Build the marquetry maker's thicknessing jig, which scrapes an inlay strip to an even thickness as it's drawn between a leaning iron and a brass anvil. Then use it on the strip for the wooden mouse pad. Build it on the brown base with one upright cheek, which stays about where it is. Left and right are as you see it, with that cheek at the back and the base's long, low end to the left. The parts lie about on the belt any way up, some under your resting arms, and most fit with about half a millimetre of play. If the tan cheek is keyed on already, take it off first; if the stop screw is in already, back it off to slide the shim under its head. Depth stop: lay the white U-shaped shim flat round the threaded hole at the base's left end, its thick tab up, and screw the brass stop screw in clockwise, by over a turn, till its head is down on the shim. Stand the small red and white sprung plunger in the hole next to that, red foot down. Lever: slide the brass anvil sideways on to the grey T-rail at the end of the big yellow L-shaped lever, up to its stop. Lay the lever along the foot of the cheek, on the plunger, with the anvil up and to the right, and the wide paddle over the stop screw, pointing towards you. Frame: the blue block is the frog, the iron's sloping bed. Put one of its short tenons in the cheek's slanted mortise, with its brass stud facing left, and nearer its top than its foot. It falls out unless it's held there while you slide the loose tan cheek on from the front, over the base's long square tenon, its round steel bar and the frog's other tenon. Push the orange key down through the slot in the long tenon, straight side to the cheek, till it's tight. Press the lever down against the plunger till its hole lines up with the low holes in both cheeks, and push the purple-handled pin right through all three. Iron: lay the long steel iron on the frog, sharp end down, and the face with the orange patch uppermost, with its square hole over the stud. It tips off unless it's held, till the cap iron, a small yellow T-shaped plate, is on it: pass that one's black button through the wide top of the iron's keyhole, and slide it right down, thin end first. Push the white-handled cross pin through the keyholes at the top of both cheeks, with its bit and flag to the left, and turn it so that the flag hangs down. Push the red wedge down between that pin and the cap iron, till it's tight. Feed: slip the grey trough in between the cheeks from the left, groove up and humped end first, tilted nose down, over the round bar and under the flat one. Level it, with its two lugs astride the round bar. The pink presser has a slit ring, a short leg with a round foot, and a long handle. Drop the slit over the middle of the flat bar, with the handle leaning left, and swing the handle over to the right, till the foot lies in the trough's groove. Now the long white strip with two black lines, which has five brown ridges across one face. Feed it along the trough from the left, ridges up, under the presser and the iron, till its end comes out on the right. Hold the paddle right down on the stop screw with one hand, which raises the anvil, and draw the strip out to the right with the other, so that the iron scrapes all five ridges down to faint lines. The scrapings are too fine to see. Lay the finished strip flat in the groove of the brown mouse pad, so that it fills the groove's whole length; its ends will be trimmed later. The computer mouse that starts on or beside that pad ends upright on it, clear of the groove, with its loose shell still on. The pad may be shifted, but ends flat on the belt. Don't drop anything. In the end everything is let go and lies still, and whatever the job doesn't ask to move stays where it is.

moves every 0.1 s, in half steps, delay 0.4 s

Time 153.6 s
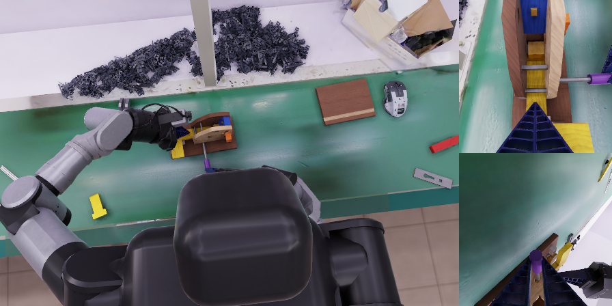C578 R484781295429565527430429489017e573722219 L471776322564576510515500401000e400695262

R500502502
R500502502
R502502502
R500502504
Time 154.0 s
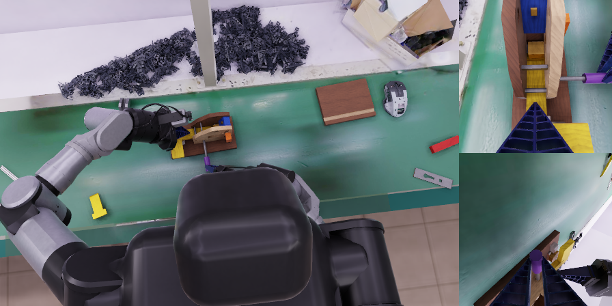C578 R484781297430566528430429491017e573722221 L471776322564576510515500401000e400695262

R500502504e509500515
R498500504e511500517
R499502508
R499502512
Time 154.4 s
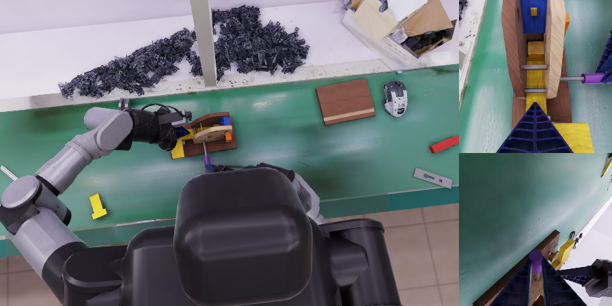C578 R484781297430566528430429491017e574722222 L471776322564576510515500401000e400695262

R499500512
R499500508
hold
hold
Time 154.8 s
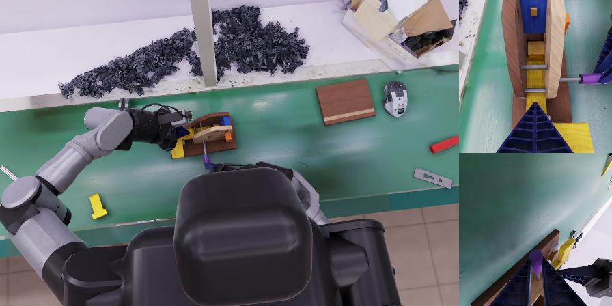C578 R484781298430566528430429491017e575722225 L471776322564576510515500401000e400695262

R500502504
R500500506
R500500504
R500500504e509498513
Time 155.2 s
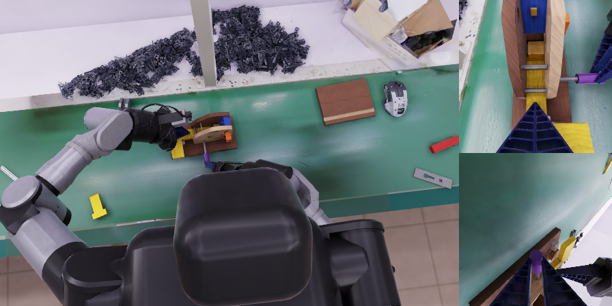C578 R484781299430566528430430490017e575722226 L471776322564576510515500401000e400695262

R502500506e511498515
R502502506
R499500508
R500500506
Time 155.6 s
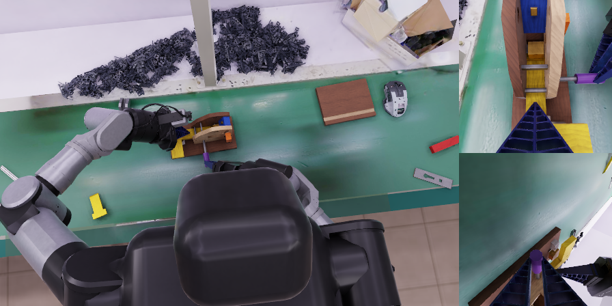C578 R484781300430566528430429491017e575722227 L471777322564576510515500401000e400695262

hold
hold
hold
R499500508
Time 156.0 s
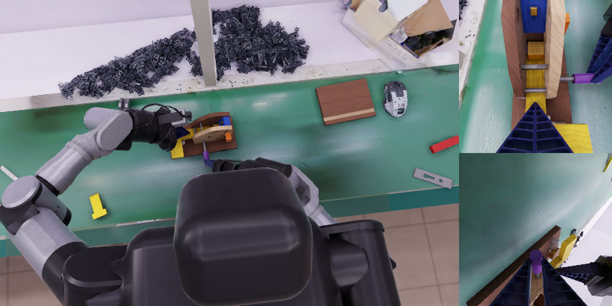C578 R483781301430566528430430491017e576722229 L471777322564576510515500401000e400695262

R499500514
R499502512
R499502512
R499500514
R499500514
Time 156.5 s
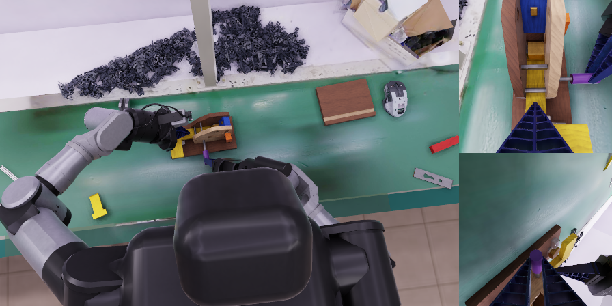C578 R483781302430566528430429491017e576722229 L471777322564576510515500401000e400695262

R499500514
R499502514
R499502512
R500502506
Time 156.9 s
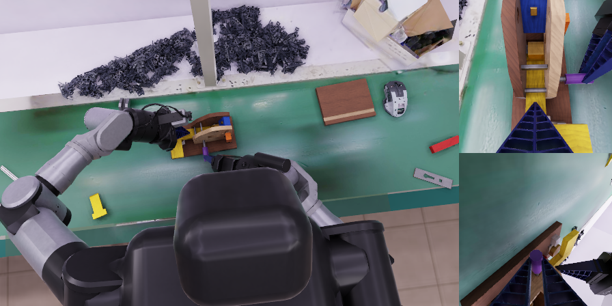C578 R483781305430566528430429491017e575723232 L471777322564576510515500401000e400695262

R500502504e509498513
Re509498513
R500500502
hold
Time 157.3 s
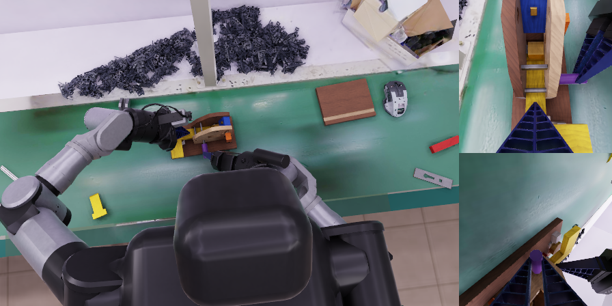C578 R482781307430566528430429491017e575723234 L471777322564576510515500401000e400695262

R502500504
R501500508
R499500514
R499502512
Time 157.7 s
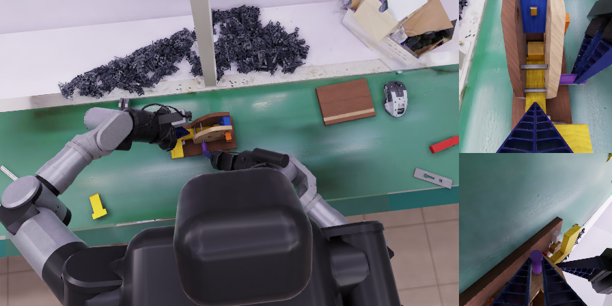C578 R482781308430566528430429491017e576723236 L471777322564576510515500401000e400695262

R499502510
R499500508
R502500504
R502500504
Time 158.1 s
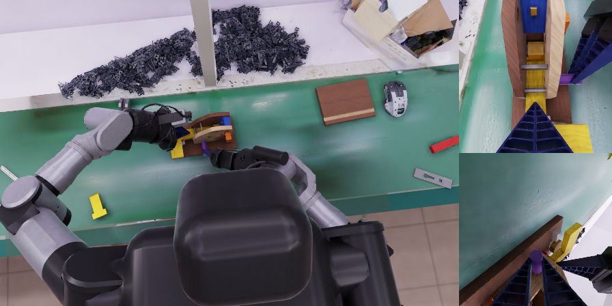C578 R482781309430566528430429491017e575723237 L471777322564576510515500401000e400695262

R502500504
R502500504
R502500504
R502500504
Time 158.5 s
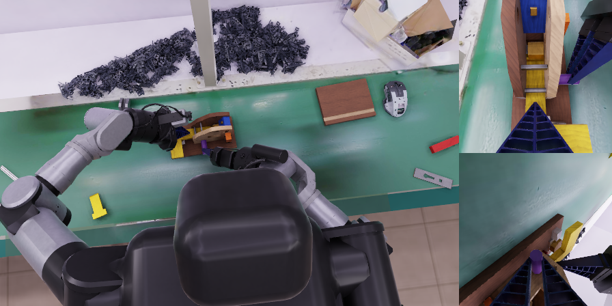C578 R482781310430566527430429491017e575723238 L471777322564576510515500401000e399694262

R502500504
R502500504
R502500504500500500514 L498482498
R502500504500500500509 L496464498
R514488497500500500506 L488454497498498502500
R529476488 L482452495498492502500
R541470485500498498500 L454470469489468507540
R543470485500498496500 L430490441481444511540
R573482483493486483519 L424504420479442511540
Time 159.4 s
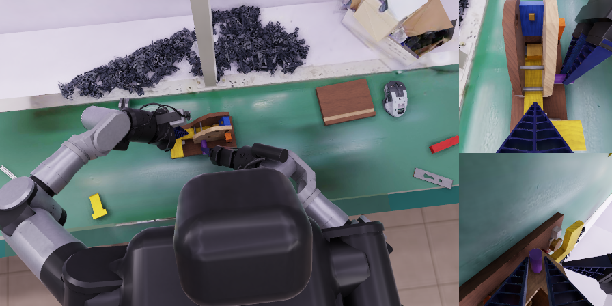C578 R482781310430566527430429491026e576722238 L470773321564577509516498401000e397692261

R604492481486472473519 L428504419481444511527
R617494494486468467510 L426506420481446511513
R615498494486468465500e548454564 L430506419481450509500
R615502492486466465500e534458555 L425506422481450509500
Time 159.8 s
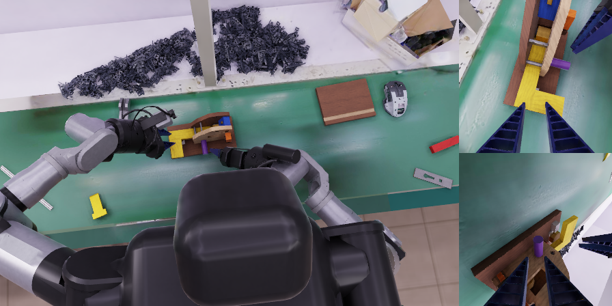C578 R491775307431569524428431490030e584719238 L458768314554582519546491412037e387682253

R617504494486470467500 L425506424481450509500
R619504495486472469500 L423506424483450511500
R619504493486472471500 L423506424483450511500
R619504493486474471500 L423508422481448509500
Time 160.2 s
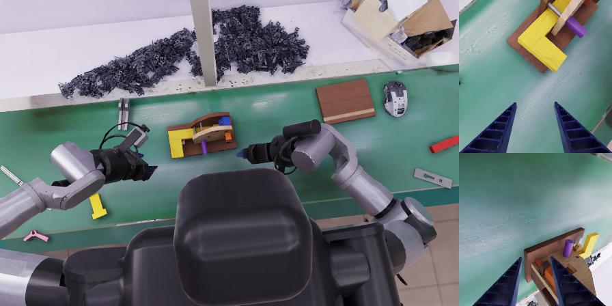C578 R515775304447585500417448479044e597709250 L441770298537589526579485440056e379672240

R617504490486476471500 L421508424479446511500
R617504488486474471500 L421508426479442511500
R617504488486474471500 L421506428479440513500
R617504488486476471500 L438506441483454511500
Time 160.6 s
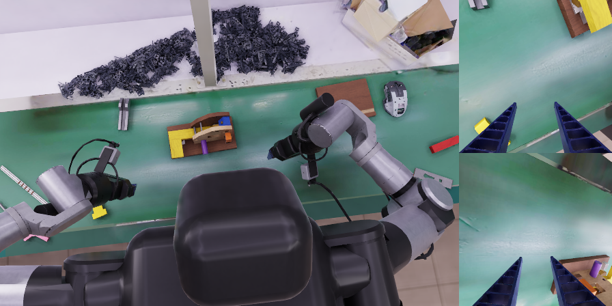C578 R539775302469593482414464465044e603700260 L423772282519595525596486477056e376662230

R619504489488474471500 L457504459487466507500
R619504489486474471500 L472502474492474503500
R619502487486476471500 L479500484496482504500
R619502487486476471500 L488500493498490502500
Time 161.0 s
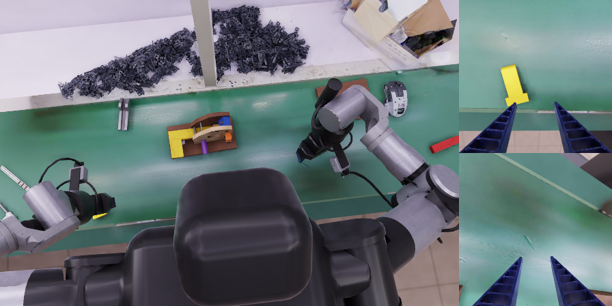C578 R563776300493595469416478451044e605693265 L407774267502599515598494521056e376655225

R619502487486474471500e505474518 L494500498
R617502486486474471500e503476518 Le504518478
R621500489484472469500 Le504526472
R619500487482472467500
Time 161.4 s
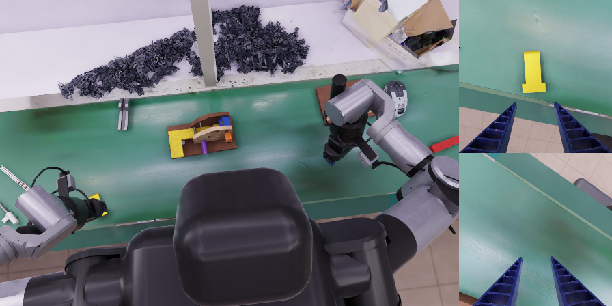C578 R588777298519590461424489436044e606689269 L401774262497600509593499537056e376659218

R615500486482470467500
R613502486482468467500 Le506524478
R613502486482468465500 Le508532471
R589502486486474473500
